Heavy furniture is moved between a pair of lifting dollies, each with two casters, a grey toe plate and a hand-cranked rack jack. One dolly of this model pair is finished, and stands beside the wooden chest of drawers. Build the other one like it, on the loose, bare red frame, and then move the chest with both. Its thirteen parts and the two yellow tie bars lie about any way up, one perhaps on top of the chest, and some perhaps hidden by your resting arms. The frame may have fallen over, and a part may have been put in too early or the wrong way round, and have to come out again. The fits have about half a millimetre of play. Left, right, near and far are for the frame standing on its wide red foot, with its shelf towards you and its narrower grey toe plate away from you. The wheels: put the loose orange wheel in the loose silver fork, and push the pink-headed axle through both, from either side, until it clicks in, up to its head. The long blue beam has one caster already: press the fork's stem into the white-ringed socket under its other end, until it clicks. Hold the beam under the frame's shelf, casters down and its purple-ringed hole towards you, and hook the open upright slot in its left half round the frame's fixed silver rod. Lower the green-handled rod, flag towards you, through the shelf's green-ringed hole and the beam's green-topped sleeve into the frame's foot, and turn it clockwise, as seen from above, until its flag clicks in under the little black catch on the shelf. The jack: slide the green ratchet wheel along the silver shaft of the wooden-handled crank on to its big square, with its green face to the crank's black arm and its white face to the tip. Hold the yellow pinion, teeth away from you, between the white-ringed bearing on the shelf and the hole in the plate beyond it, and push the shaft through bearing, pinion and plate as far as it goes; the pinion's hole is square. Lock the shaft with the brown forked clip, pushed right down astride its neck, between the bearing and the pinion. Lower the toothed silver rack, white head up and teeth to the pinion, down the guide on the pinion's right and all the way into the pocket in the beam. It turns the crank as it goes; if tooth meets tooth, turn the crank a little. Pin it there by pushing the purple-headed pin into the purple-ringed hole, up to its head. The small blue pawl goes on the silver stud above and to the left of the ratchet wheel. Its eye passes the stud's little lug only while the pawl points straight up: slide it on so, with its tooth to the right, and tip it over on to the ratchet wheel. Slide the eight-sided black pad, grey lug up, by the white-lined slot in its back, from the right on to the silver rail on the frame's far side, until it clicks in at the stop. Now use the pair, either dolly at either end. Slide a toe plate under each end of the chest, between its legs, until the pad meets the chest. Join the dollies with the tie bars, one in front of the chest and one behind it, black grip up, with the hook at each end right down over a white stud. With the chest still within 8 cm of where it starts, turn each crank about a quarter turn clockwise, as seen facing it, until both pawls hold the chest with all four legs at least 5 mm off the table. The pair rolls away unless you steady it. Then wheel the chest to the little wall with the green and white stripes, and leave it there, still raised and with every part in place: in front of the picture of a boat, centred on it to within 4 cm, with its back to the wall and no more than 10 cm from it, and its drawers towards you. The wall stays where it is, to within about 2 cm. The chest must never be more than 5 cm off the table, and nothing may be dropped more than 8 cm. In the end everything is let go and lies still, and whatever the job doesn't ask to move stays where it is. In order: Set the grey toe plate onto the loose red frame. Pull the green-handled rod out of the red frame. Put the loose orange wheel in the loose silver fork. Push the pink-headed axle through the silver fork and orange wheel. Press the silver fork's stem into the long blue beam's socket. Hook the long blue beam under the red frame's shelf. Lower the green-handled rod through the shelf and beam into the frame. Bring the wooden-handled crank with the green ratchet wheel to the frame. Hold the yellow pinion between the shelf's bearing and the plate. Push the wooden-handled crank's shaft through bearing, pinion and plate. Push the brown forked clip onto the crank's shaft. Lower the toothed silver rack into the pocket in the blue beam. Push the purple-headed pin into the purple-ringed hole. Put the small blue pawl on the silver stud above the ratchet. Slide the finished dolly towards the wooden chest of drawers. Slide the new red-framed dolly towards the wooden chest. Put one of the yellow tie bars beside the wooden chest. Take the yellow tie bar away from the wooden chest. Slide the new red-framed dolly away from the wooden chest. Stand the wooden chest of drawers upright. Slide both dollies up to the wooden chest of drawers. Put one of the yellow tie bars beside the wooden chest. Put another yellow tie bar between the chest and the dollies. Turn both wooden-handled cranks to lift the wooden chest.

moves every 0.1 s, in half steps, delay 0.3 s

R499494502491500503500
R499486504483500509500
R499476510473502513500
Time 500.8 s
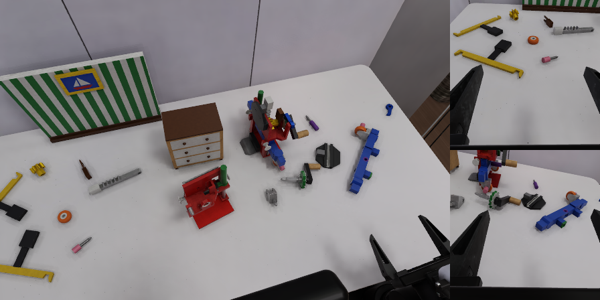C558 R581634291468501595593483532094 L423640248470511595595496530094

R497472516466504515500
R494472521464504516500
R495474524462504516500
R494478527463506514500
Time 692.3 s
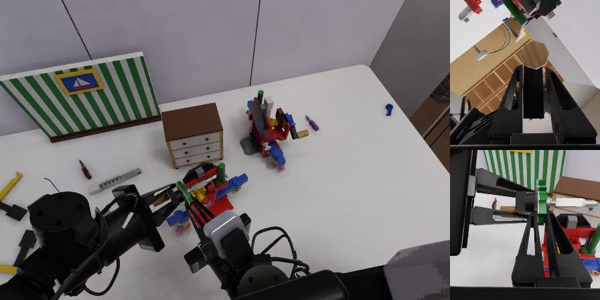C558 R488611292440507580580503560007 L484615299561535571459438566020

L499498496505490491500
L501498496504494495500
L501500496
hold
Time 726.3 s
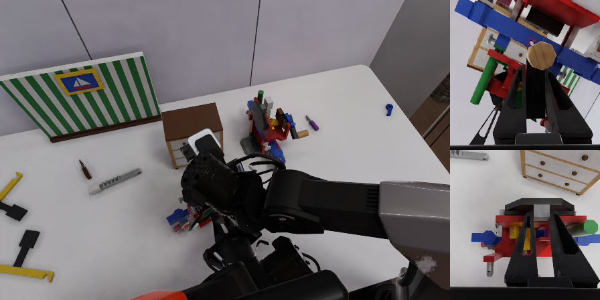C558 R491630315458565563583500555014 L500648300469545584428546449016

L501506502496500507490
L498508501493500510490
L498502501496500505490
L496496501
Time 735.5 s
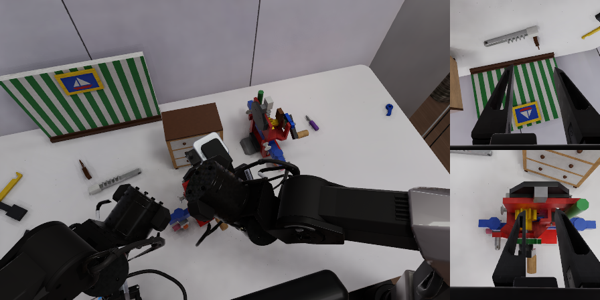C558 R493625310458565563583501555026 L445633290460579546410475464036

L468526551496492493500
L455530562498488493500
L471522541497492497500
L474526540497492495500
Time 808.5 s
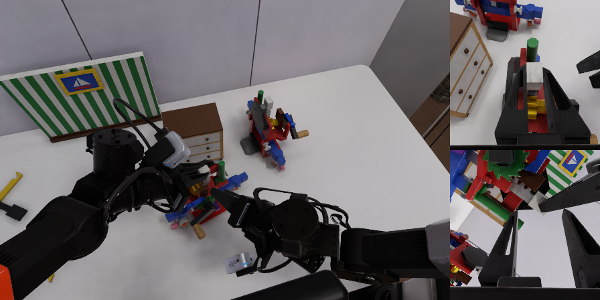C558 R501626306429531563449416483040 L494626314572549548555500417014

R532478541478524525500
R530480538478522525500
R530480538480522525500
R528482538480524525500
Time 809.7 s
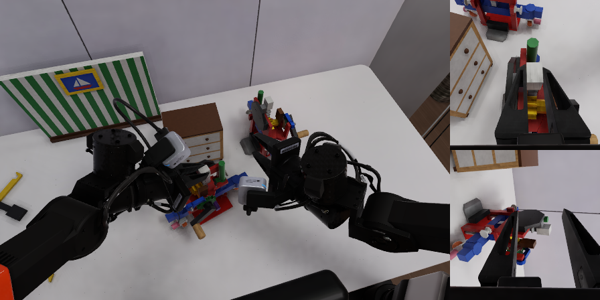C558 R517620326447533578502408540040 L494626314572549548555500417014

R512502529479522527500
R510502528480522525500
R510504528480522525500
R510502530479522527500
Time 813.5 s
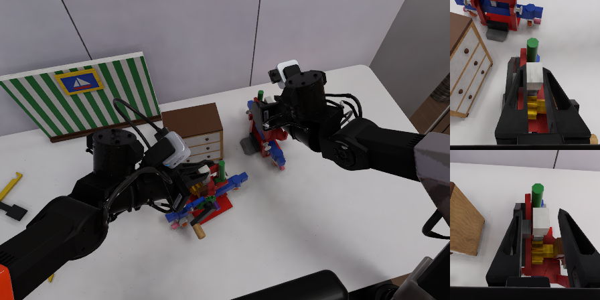C558 R526627359469550581594502535032 L494626314572549548555500417014

R500504500498500499482
R500504500499498498487
R500502500498500499487
R500502500498500499487
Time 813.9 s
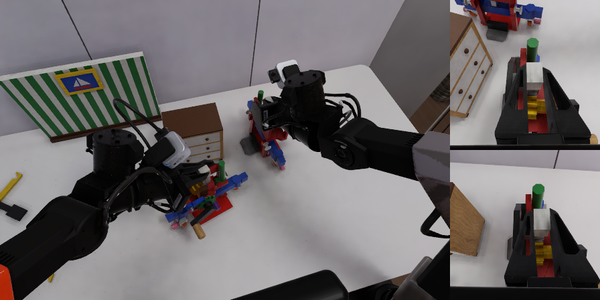C558 R526627359469550581594502535014 L494626314572549548555500417014

hold
hold
hold
hold
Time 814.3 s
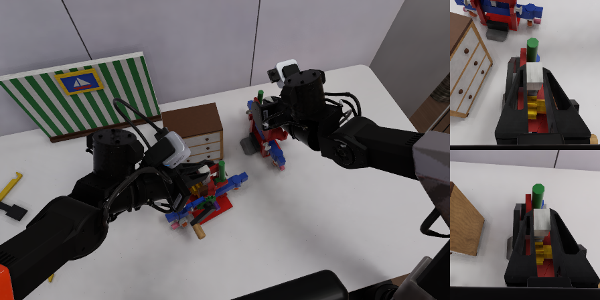C558 R526627359469550581593501536014 L494626314572549548555500417014

R501492498
R502482499
R501468498
R499458498
R477466500505506504490
R460470503507510504490
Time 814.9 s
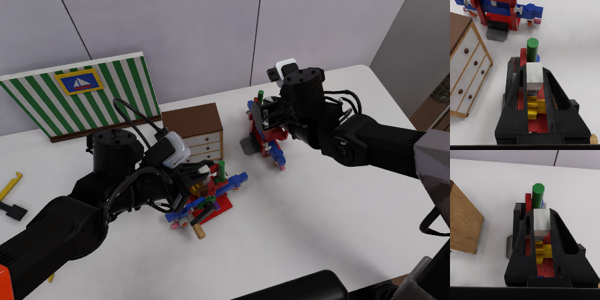C558 R526627359470553579593500536014 L494626314572549548555500417014

R449474504509508505490
R452474500508504507490
R462474501507504504490
R470474502507506504490
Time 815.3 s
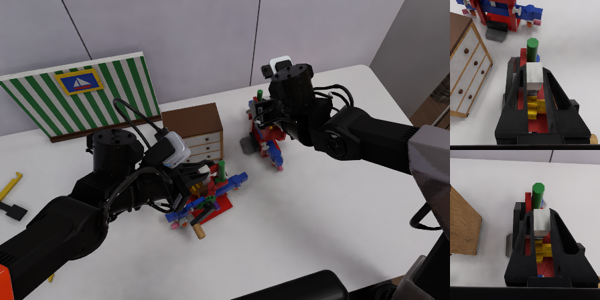C558 R522627359475555580595499530014 L494626314572549548555500417014

R472474502507504504490
R473476500507502506490
R475474501507502506490
R475476499507504504490
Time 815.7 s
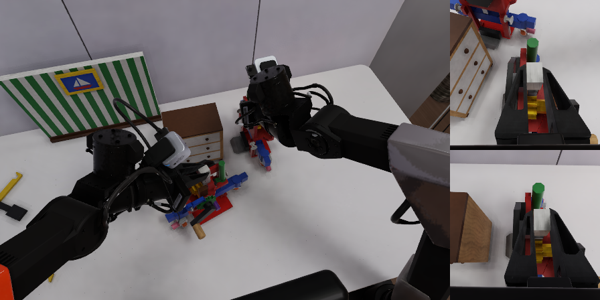C558 R517627360479555581597499526014 L494626314572549548555500417014

R477476500507504504490
R482476499507500504490
R488476499507498506490
R492476498507498506490
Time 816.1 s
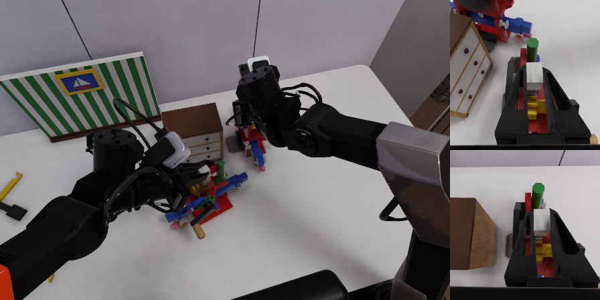C558 R515627360481554582597498523014 L494626314572549548555500417014

R492476500507500506490
R492476498507500504490
R492476498507498504490
R492476498505498506490
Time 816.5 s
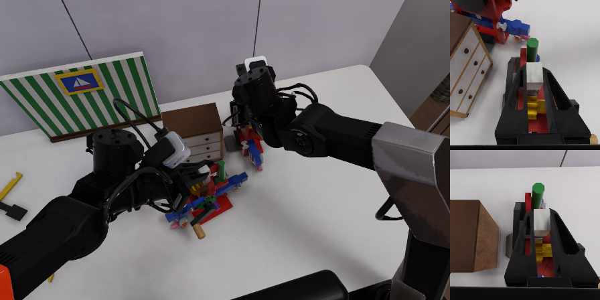C558 R514627360481554582597499523014 L494626314572549548555500417014

R496478501505500506490
R498478501505502504490
R499480502505502504490
R501482502505502504490
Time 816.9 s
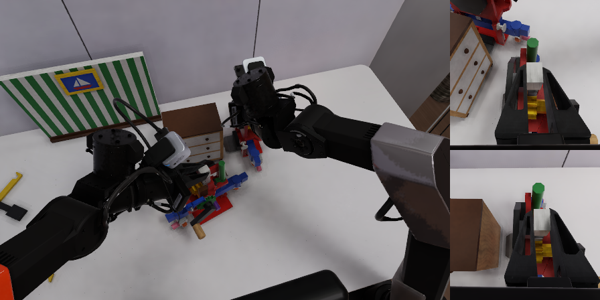C558 R513627359480554582597498525014 L494626314572549548555500417014

R501484502
R503486503
R502492501
R501496502
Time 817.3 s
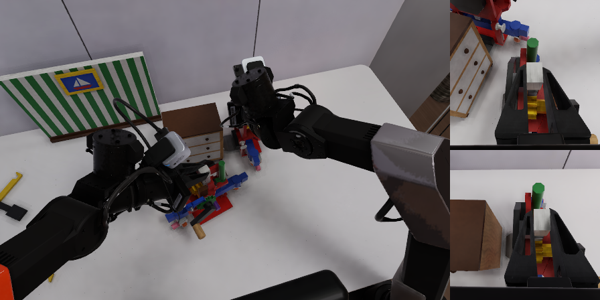C558 R513626359480553583597499524014 L494626314572549548555500417014

R501498502
hold
hold
hold
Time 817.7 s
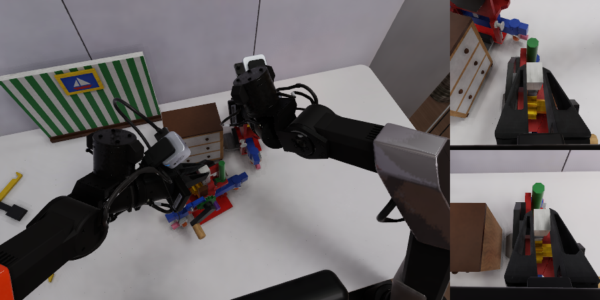C558 R513625359480552583597499524014 L494626314572549548555500417014

R500506500498500501490
R502510499496498501490
R502516499
R504520499
R506522502
R504520501
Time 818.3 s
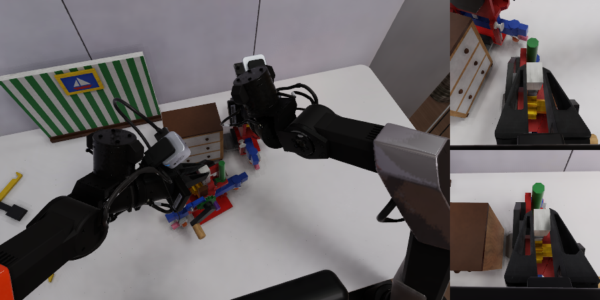C558 R512625359478552582597500525014 L494626314572549548555500417014

R502520501
R502524499
R500500500500500500490
hold
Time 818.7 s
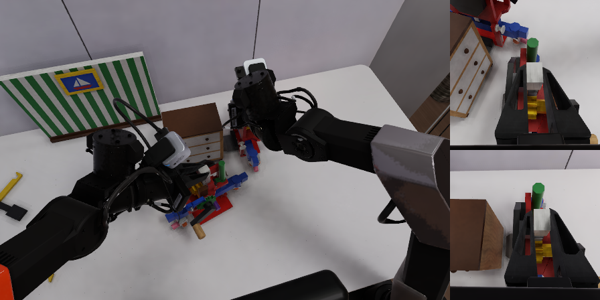C558 R513627359478552583597501525014 L494626314572549548555500417014

hold
hold
R492504498
R487504494495500494490
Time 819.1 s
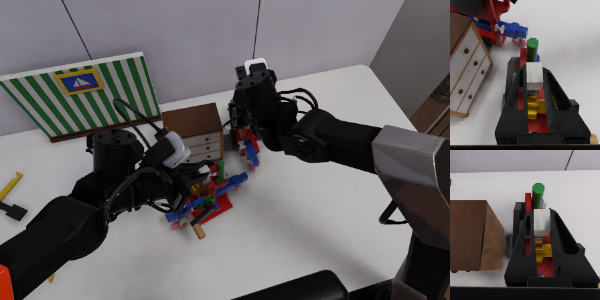C558 R513626359478551583597501525014 L494626314572549548555500417014

R477504493495500494490
R465506490
R469506493
R477508493
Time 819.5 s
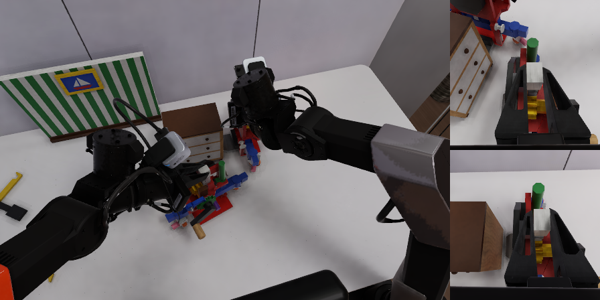C558 R512626359480553583597499524014 L494626314572549548555500417014

R483506495
R481504494
R483504495
R483504495
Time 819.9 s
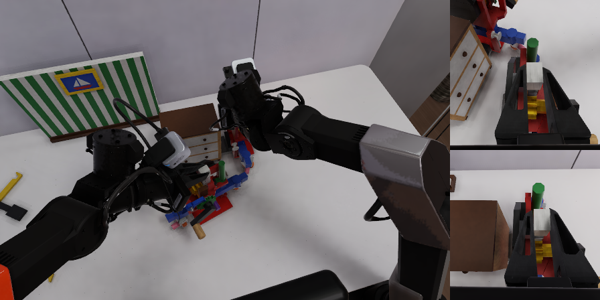C558 R508626358480553582597499524014 L494626314572549548555500417014

R483504495
R483504495
R489504495
R495504496
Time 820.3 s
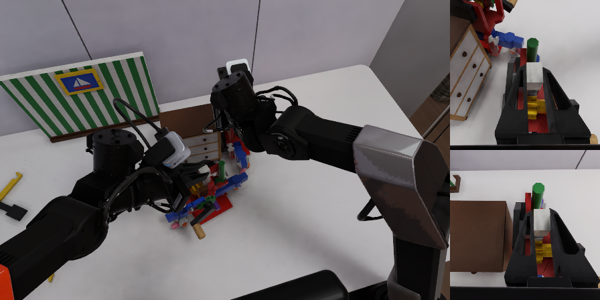C558 R505626358480553582597499524014 L494626314572549548555500417014

R499504498
hold
hold
hold
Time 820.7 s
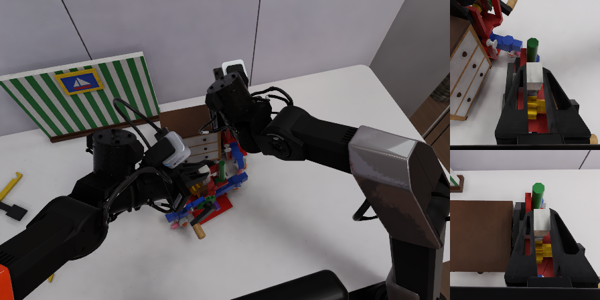C558 R503627357480553582597499525014 L494626314572549548555500417014

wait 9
R495500496
R490500493496498501490
R488500492
R491498495
R494500498
R494498498
R494498498
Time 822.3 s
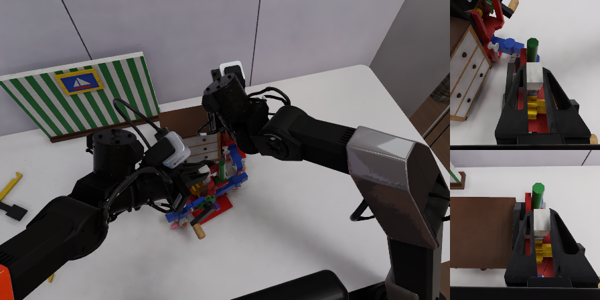C558 R503627356480555581597499525014 L494626314572549548555500417014

R494500498
R496500499
R496500499
hold
hold
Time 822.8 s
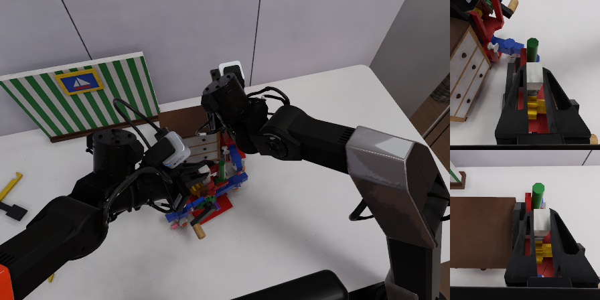C558 R502627356479555581597499525014 L494626314572549548555500417014

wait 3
R500500500500500500514
R500500500500500500514
R501502498499500498511
R507532496493500489500
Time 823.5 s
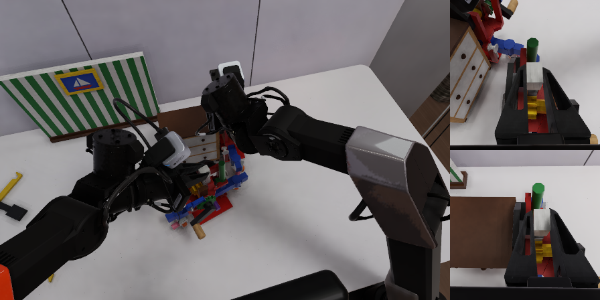C558 R502626356479554581597500525015 L494626314572549548555500417014

R506536500493500489500
R504530499496500493500
R504518501
R511492478 L502488501
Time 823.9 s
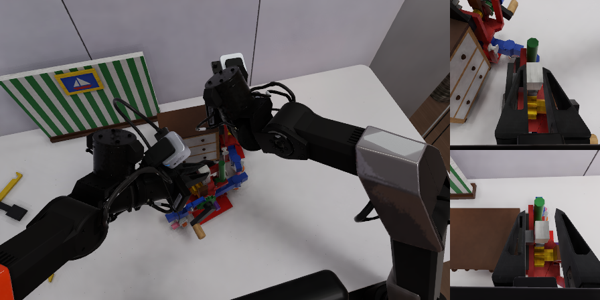C558 R501622356477552582597502526026 L494626314572549548555500417014

R516468453 L502478499
R511468457 L502480499
R504470478 L502470499
R503486497 L501458502
